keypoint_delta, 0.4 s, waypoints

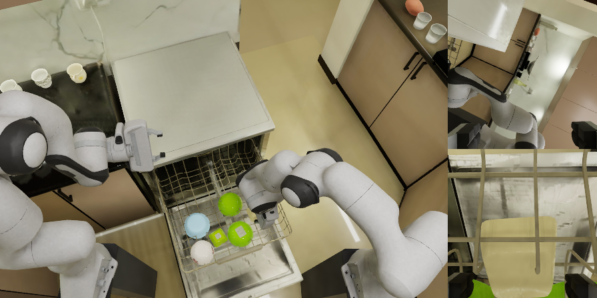R 122 1524 439, -36 93 -11, 32 1 -95, 78. L -226 1019 529, 99 7 15, 0 -90 43, 78. Camera 1207, -1 89 45, 100 1 0

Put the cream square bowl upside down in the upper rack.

R499425503498499496499497496 L500500500
